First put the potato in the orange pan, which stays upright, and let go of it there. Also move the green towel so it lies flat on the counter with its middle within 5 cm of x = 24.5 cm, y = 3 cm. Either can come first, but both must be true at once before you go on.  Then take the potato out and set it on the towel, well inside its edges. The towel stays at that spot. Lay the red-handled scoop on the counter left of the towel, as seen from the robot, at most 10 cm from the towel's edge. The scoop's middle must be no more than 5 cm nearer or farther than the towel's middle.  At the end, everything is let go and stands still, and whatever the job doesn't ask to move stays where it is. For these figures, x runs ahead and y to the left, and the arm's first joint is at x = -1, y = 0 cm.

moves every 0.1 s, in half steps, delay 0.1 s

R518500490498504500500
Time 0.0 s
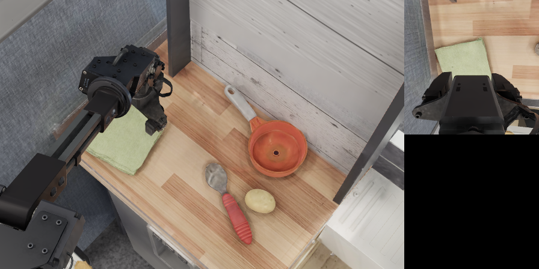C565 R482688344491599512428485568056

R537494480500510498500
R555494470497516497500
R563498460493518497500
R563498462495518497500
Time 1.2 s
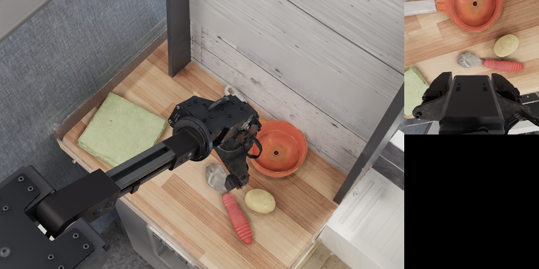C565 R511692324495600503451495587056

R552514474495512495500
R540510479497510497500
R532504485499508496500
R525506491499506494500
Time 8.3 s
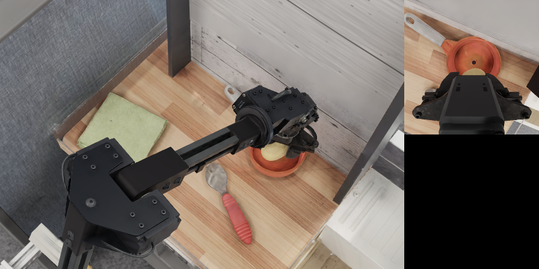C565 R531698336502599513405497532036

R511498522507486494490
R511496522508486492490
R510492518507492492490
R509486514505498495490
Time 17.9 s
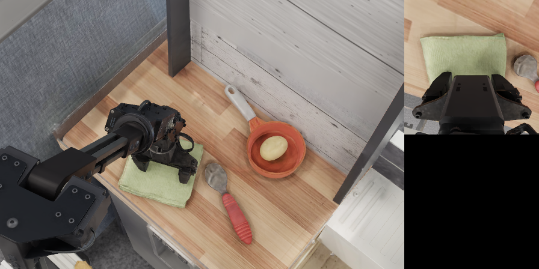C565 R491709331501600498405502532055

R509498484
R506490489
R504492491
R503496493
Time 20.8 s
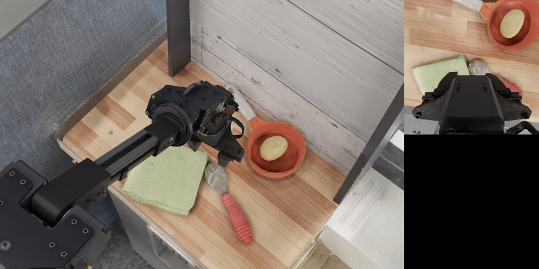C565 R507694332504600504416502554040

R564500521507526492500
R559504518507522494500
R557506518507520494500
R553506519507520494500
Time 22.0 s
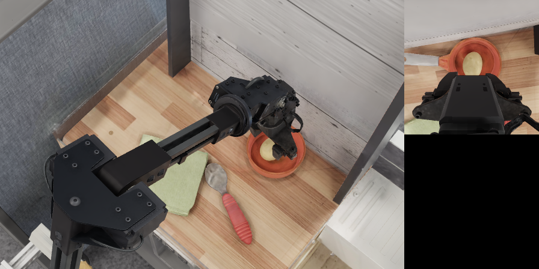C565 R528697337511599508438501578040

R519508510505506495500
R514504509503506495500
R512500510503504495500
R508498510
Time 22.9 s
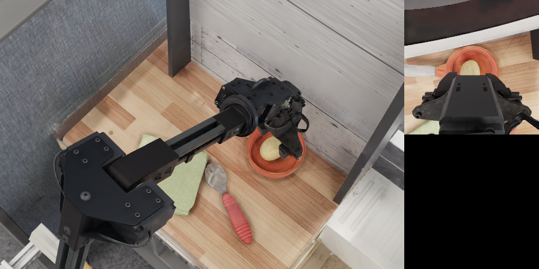C565 R531699338514599509441501581040

hold
hold
hold
R496516499
R493532497
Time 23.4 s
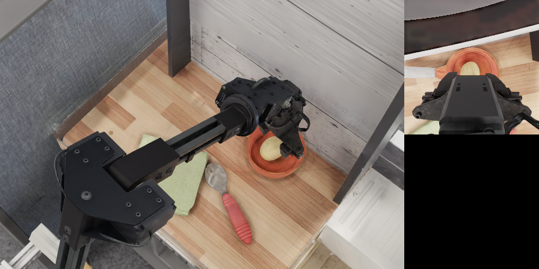C565 R532699339515598510441501581040

R493534495
R490528492
R493522495
R495522495
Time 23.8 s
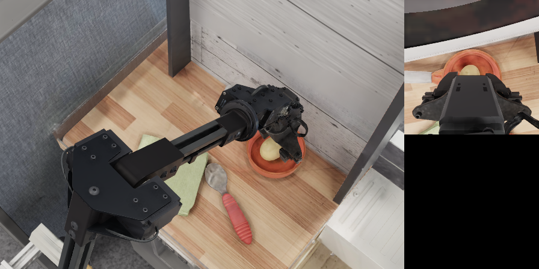C565 R532703339516598511442501581040

R493522495
R493520495
R495516495
R495516495
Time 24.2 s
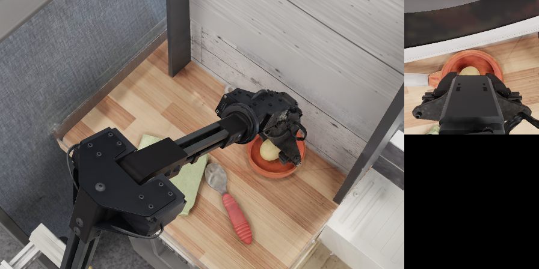C565 R532706339516598511442501581040

R493520495
R495514495497500503479
R495508497498500502479
R495504497498500502488
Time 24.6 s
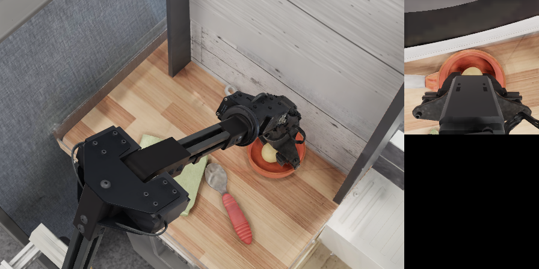C565 R532708338516598511442501581031

R495504495498500502489
R495504497498500502489
R495504497498500502489
R497502497
R497502497
R496502499
R498502498
hold
R498478498
R498454498
R500448500
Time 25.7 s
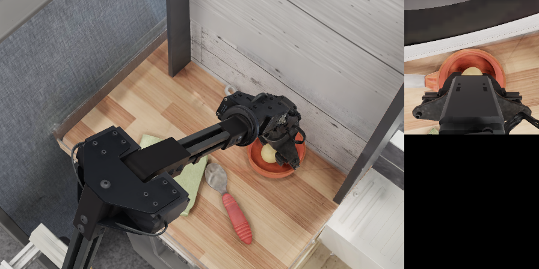C565 R531708338515599509442501581030

R505444505
R497448503502500498490
R489450505
R471460500502500500490
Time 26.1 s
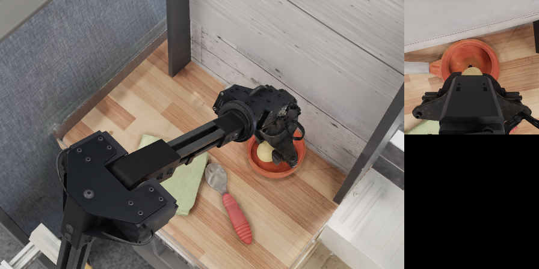C565 R529701336512599506442502582030

R450466497501500504490
R435476492497498505490
R430482489497498505490
R435484492497498505490
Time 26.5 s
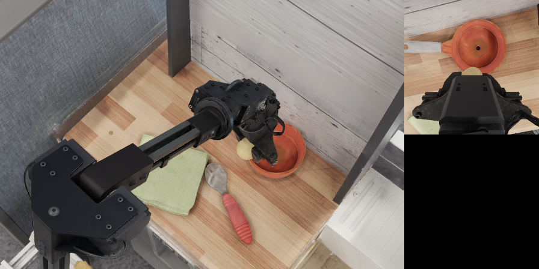C565 R520697334510599505442502582030

R435486492499500504490
R430490491497500505490
R434490490497498505490
R435498492499498504490
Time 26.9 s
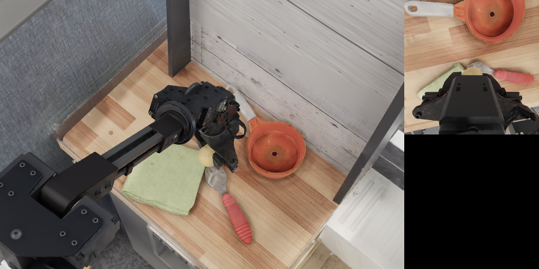C565 R507696331505600501442503582030

R437506491499500504490
R441510494499498504490
R465502499
R480508504502500502490
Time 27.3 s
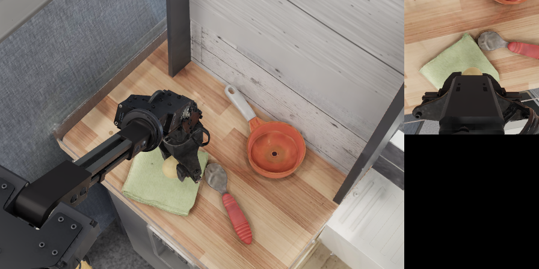C565 R495699328501600495441504581030

R484516503
R482520504501500504490
R486516503
R493510504
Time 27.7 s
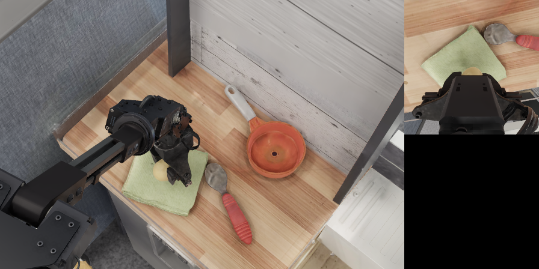C565 R492701328500600496442503581030

R497508505
R497512507
R497514507
R497512505
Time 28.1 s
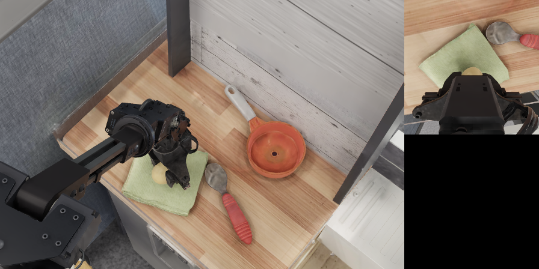C565 R491704328500600496441503581030

R499510504
R499508506
R499506504500502502518
R499500506502502502518
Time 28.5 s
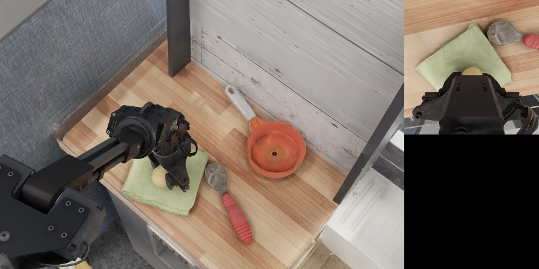C565 R491706328499600496441503581032

R499500506502502500513
R501498506
R501498506
R501498506
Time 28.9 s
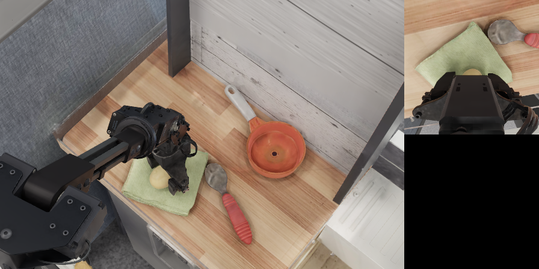C565 R491707328499600496442503581046

R499498506
R501498504
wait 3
R500472500
R500444500
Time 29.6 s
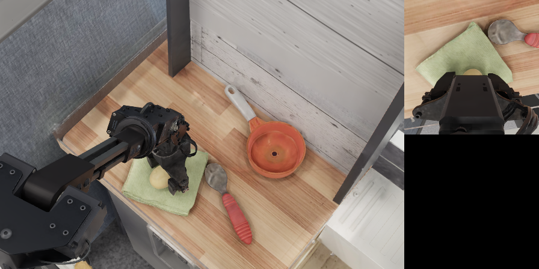C565 R491706328499600495442503581046

R501438504
R504440507
R508452498504484499500
R515458495504470499500
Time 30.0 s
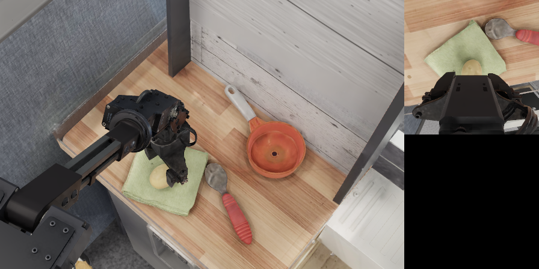C565 R491697328498600495440503580046

R526468488502464498500
R533476485502466498500
R537482480502468500500
R538484479502466500500
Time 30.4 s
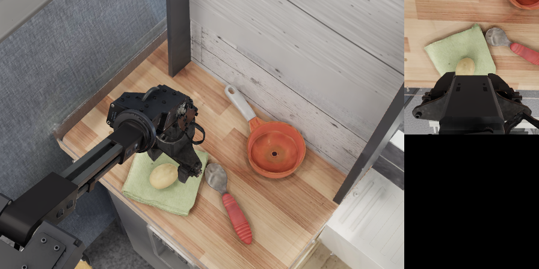C565 R494693326499600495421502562046

R538486479502468500500
R536488478502468500500
R536490478502468500500
R536492478502468498500
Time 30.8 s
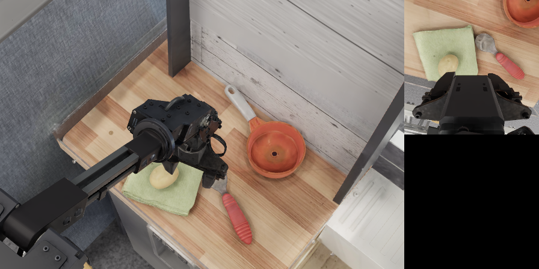C565 R501692323499600496408500539046

R536496478500468500500
R538498479500466500500
R537504480502468500500
R534510478500468500500
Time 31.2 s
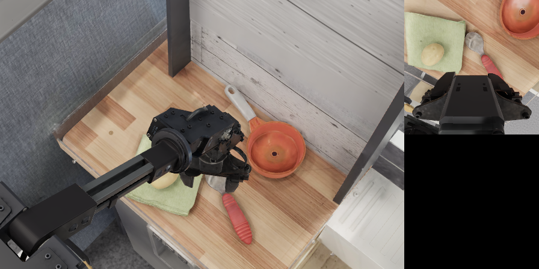C565 R507691320500600498401501513046

R531518481500466500500
R529522483500466500500
R518512490500482500500
R512514491500486500500
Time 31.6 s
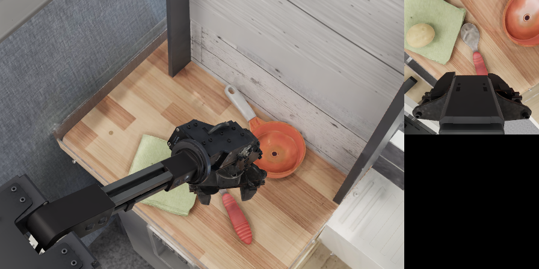C565 R512695317500600497401499490046

R511518494502478500500
R510520492500480500500
R507512492498488500500
R503512493498490500500
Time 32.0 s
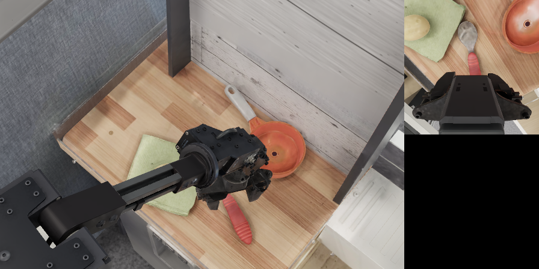C565 R514697317501600499403501478046

R505514493500486500500
R503516493498484502500
R502516491498486502500
R502516491498486500500
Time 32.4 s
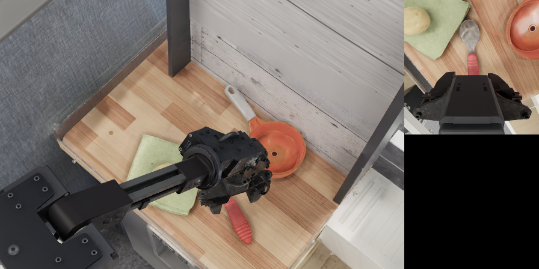C565 R515700317501600499405501468046

R500512492498492500500
R501506494
R501502494
R503500493
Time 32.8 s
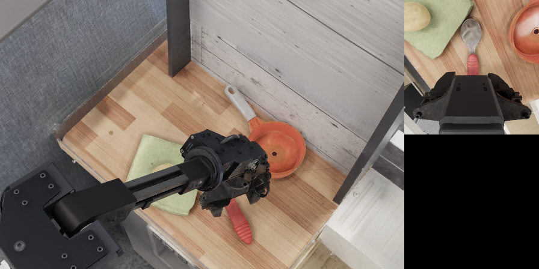C565 R515701317501600499406501465046

R501502494
R501502494
R501502496
hold
hold
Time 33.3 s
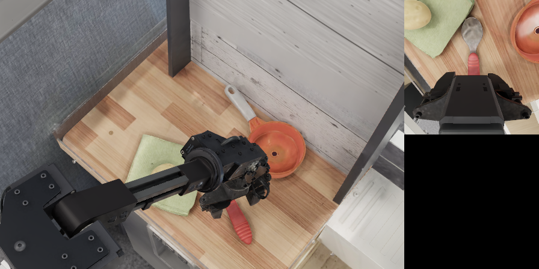C565 R515702316501600499407500464046

hold
R504512499
R503524497
R503528495
R499516496
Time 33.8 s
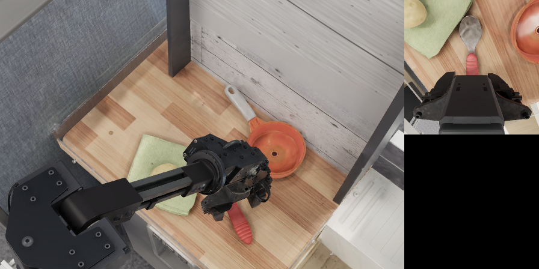C565 R515704316501600499407501464046

R500512498
R500514500
R500516498
R500514500
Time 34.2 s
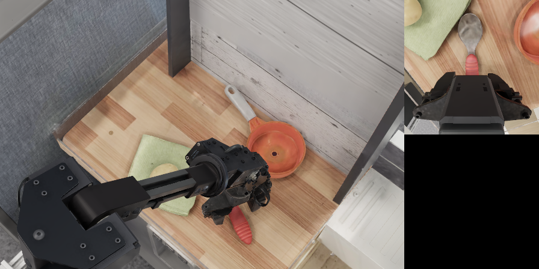C565 R515707316501600499407501464046

R500514500
R500516500
R500510498500500502463
R498504498500500502463
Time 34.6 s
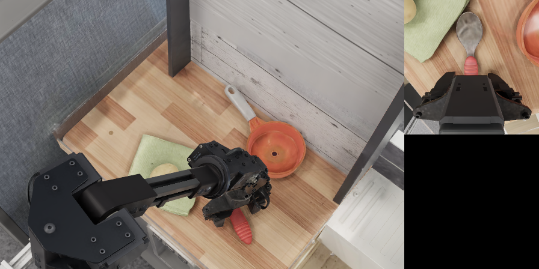C565 R516710316501600499407501464040

R498500500500500500476
R500500500500502500490
R498500500500502500490
R498500500500500500490
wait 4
R500476500
R500452500
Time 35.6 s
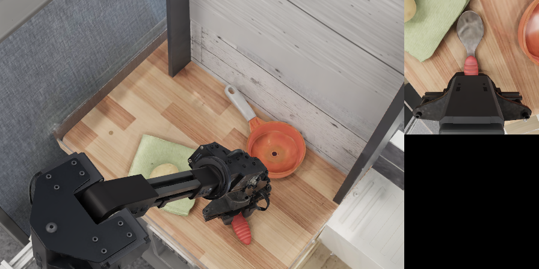C565 R516710316501600499407501463020

R500448500
R505448505
R499454513503506497490
R492458518503514497490
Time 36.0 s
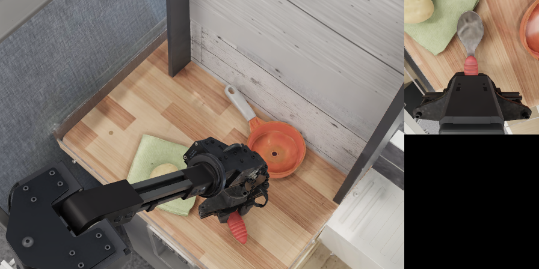C565 R514704315498600497407497464020

R475464528501520496490
R459472540501520496490
R447478546503520497490
R440484546502522498490
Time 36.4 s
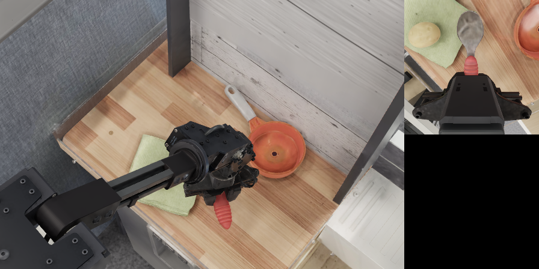C565 R509698320499600498402499481020

R455486536500516498490
R450492535500516500490
R445494539500524498490
R452492535500514498490
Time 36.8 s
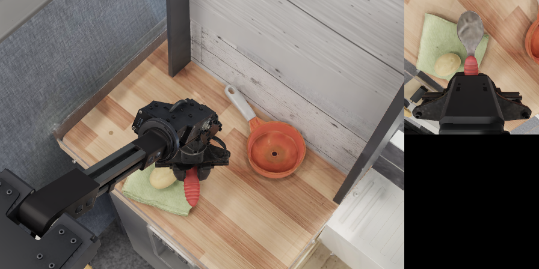C565 R499697327499600498400499500020

R450494535502514498490
R445494539502524498490
R452492535502514498490
R453496537500514498490
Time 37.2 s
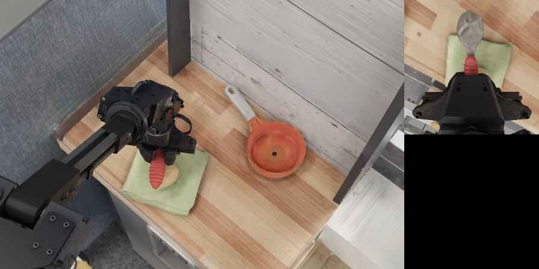C565 R488697333499600497401499516020

R447498546502524498490
R451498539502516500490
R454510535500514500490
R455518538500522498490
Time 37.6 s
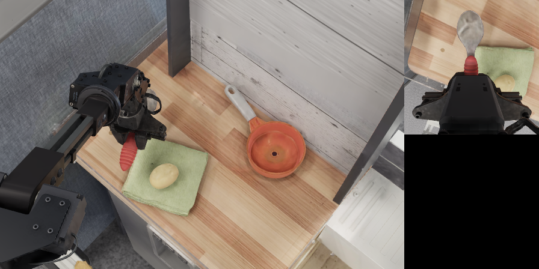C565 R479697339499600497405500531020

R457520536500516498490
R471526525502512498490
R482526520504512499490
R489524515502510500490
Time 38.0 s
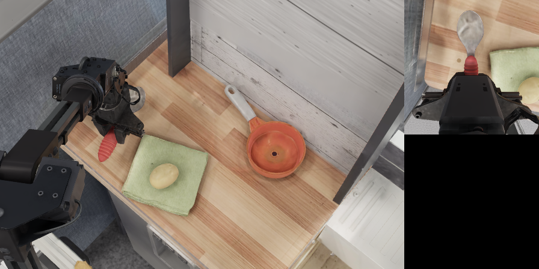C565 R472703343499600496410501544020

R490522512500510500490
R492512508
R495508507
R497510507502502498490
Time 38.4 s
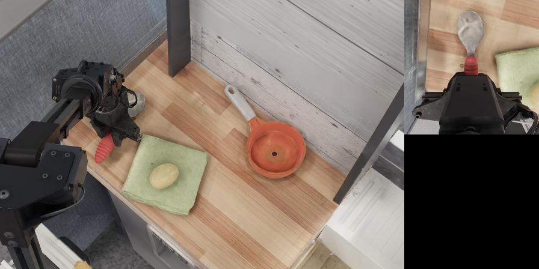C565 R471707344499600495413502549020

R499512506
R497512507
R499510506
R499510506
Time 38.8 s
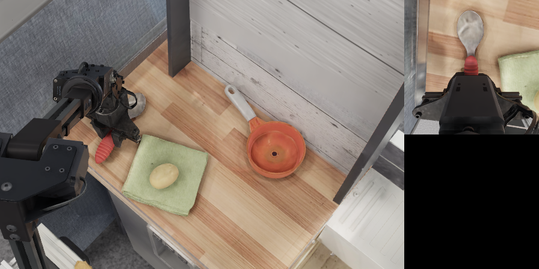C565 R471709345499600496413501550020

R501506504502500500518
R499500504502500500518
R499498504502500500512
R499498504
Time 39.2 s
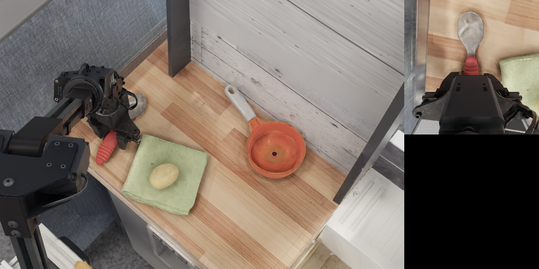C565 R471710345499600497413501550036

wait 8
R500482500
R502464500
R503430503500500500520
R506402507502500500520
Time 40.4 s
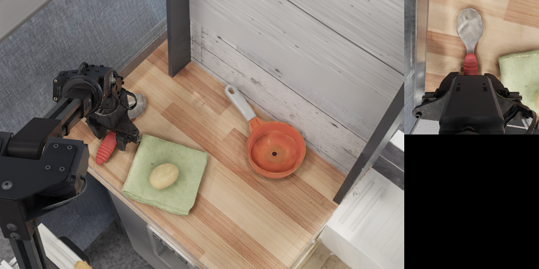C565 R470707344499600494413502550040

R506408511506502499511
R508426507
R507458503
R507482503
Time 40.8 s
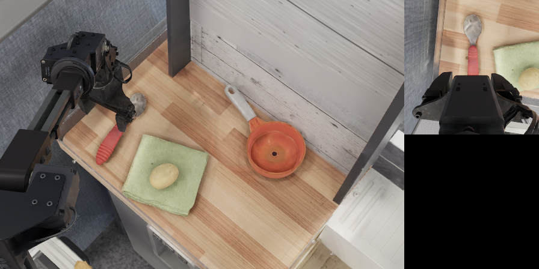C565 R470692346499600495413501549055

R504492499
R504492499
R504492499
R504492499
R502494500
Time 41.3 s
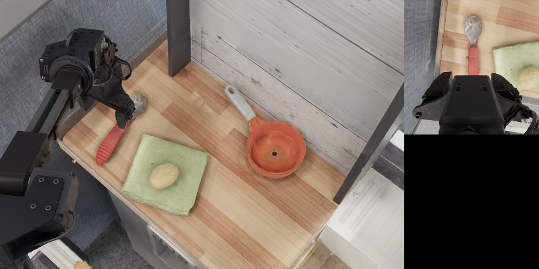C565 R470691346499600496413501549055

R502496500
hold
hold
hold
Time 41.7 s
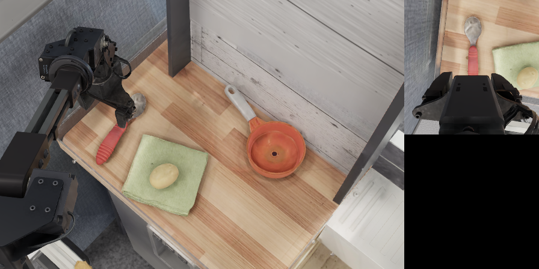C565 R470691346499600496413501549055

hold
hold
hold
hold
